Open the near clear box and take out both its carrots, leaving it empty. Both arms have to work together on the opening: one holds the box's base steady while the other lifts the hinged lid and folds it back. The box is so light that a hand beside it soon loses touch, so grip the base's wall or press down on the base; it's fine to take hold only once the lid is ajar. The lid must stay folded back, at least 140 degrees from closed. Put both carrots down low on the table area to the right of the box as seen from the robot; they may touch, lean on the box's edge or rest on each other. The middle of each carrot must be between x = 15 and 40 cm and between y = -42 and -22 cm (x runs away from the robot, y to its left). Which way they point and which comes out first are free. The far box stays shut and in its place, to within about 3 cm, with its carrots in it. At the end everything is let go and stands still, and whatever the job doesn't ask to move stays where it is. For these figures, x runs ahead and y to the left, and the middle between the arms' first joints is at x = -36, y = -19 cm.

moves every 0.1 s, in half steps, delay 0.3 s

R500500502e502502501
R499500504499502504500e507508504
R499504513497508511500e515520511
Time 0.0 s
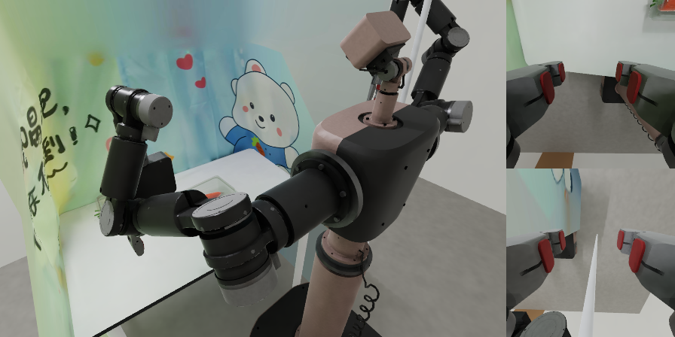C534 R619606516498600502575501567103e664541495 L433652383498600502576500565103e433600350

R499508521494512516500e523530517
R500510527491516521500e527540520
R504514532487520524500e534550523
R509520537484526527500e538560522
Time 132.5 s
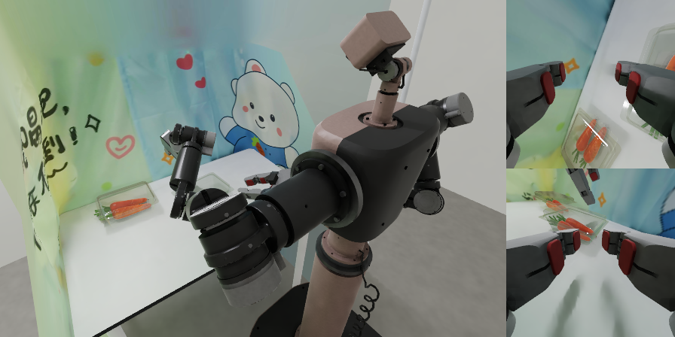C534 R490676472415536538536488593053e633638407 L417667501475569568568563461106e459614374

L516512482
L518504481
R500500500500500500506 L518504481
L518502481
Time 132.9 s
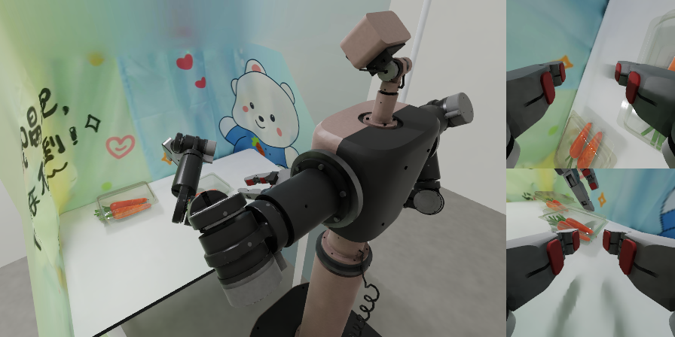C534 R490676472415536538536488593045e633638407 L420671500476568569567563461106e460618373

L518502479
R500500500500500500508 L516504482
L515504484
L508486490500500498500
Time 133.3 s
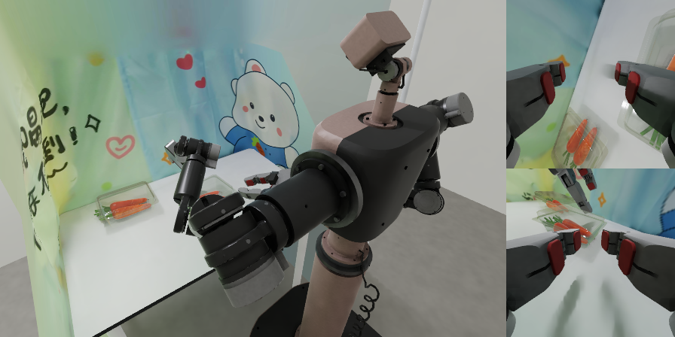C534 R490676472415536538536488593053e633638407 L423671496476568569567563461106e460623370

L503470495
L509452494497504495500
R500500500500500500507 L515442486492506494500e473450515
L530448464489510488500
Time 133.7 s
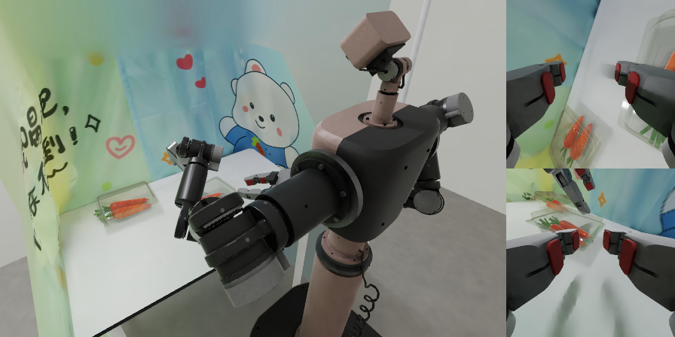C534 R490676472415536538536488593049e633638407 L425670493476569568568562461106e460624369

L549466441483516481500
R500500500500500500508 L558488426481518480500
L559502422483518481500
L561514420486518485500
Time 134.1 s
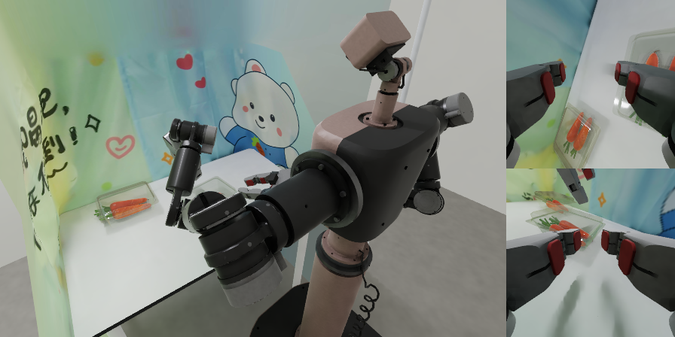C534 R490676472415536538536488593053e633638407 L433661485489577562570551450106e455616371

L559518422488516486500
L551520430489514488500
R500500500500500500506 L543518438491512490500e484512475
L535514450494510491500e484512477
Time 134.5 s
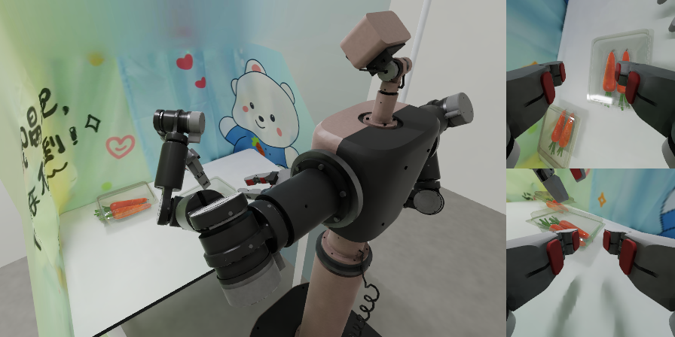C534 R490676472415536538536488593049e633638407 L444662470504584555568538437106e451614369

L527514459494508493500
R500500500500500500508 L515508478
L502502493
hold
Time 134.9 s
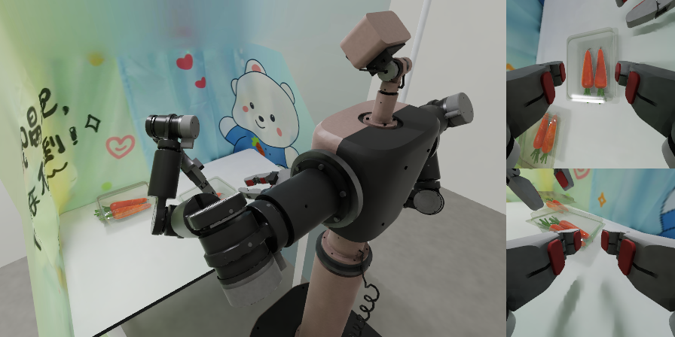C534 R490676472415536538536488593049e633638407 L453666458515586549564529429106e449616364

hold
hold
R500500500500500500506
hold
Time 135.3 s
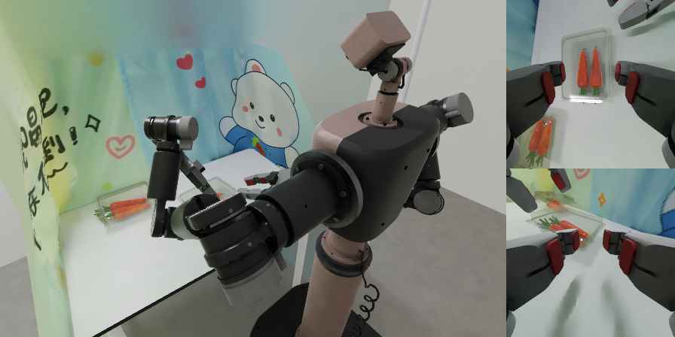C534 R490676472415536538536488593045e633638407 L454666456516586548564528428106e449617364

hold
R500500500500500500508
hold
hold
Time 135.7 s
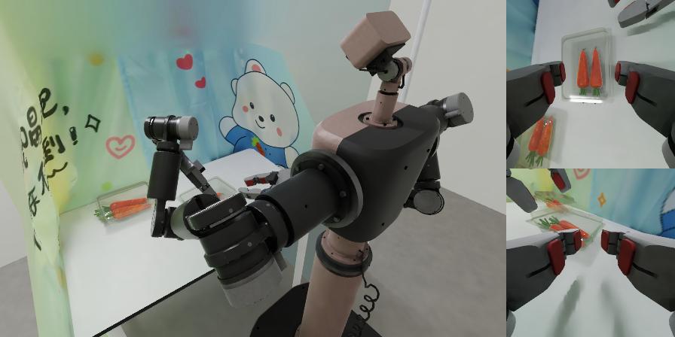C534 R490676472415536538536488593049e633638407 L454666456516586548564528428106e449617364

R500500500500500500506
hold
hold
hold
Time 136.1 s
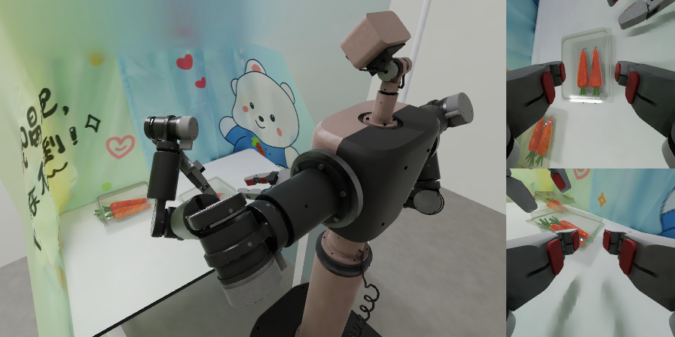C534 R490676472415536538536488593049e633638407 L454666456516586548564528428106e449617364

hold
R500500500500500500508
hold
hold
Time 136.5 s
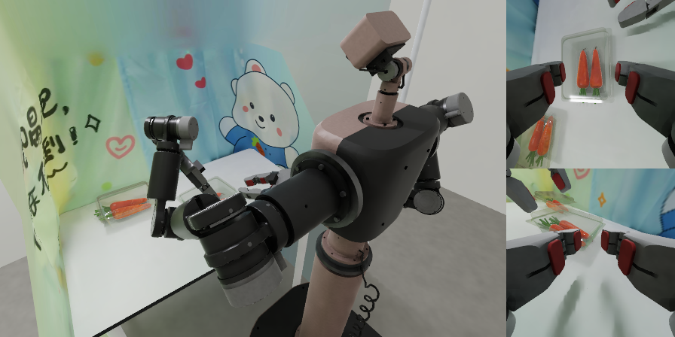C534 R490676472415536538536489593053e633638407 L454666456516586548564528428106e449617364

R500500500500500500507
hold
hold
hold
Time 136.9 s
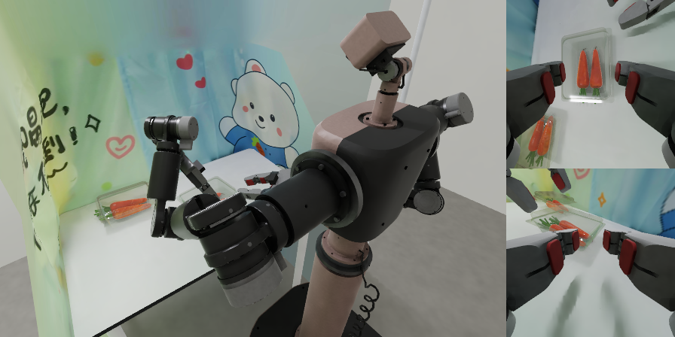C534 R490676472415536538536489593049e633638407 L454666456516586548564528428106e449617364

hold
R498498500500500500508
hold
hold
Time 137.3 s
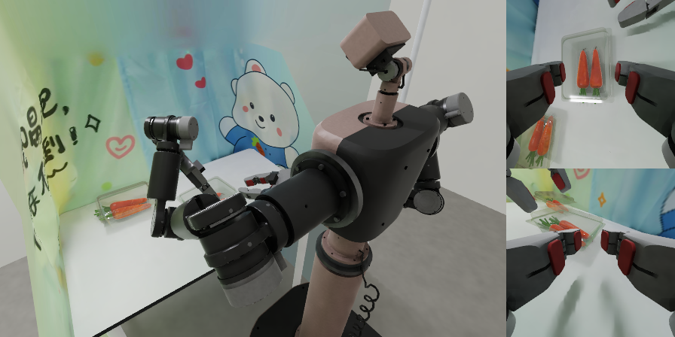C534 R490676472415536538536489593048e633638407 L454666456516586548564528428106e449617364

R500500500500500500507
hold
hold
hold
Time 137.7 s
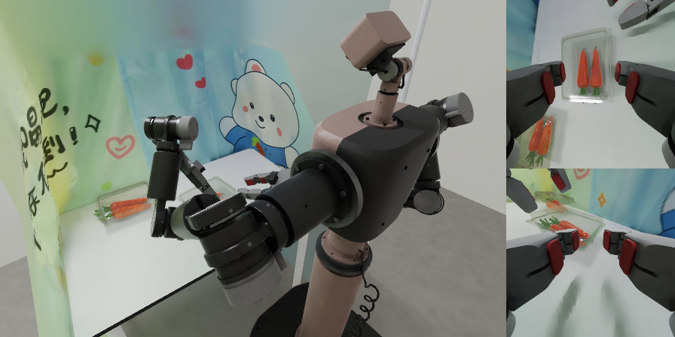C534 R490675472415536538536489593046e633638407 L454666456516586548564528428106e449617364

hold
R500502500500500500507
hold
hold
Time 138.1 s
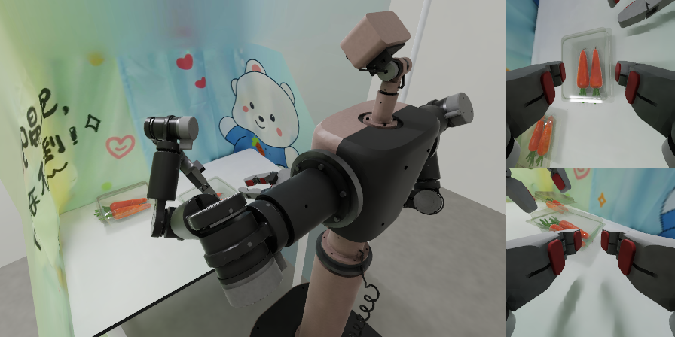C534 R490675472415536538536489593053e633638407 L454666456516586548564528428106e449617364

R500500500500500500508
hold
hold
hold
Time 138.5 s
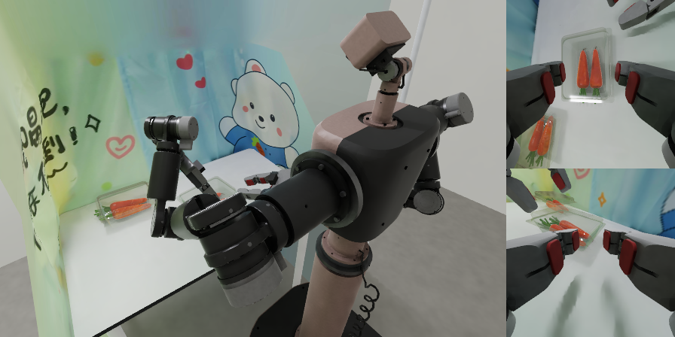C534 R490676471415536538536489593047e633638407 L454666456516586548564528428106e449617364

hold
R500500500500500500505
hold
hold
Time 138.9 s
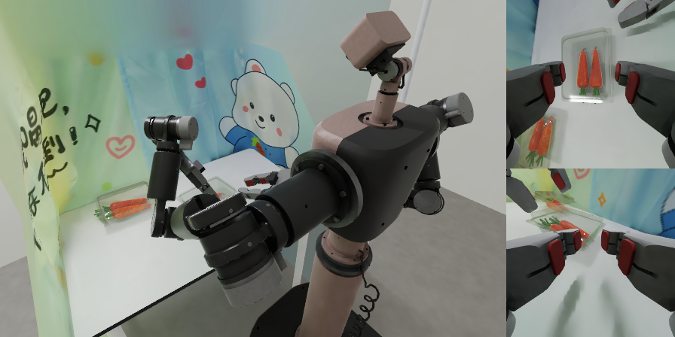C534 R490676471415536538536489593053e633638407 L454666456516586548564528428106e449617364

R500500500500500500508
hold
hold
R500500500500500500507
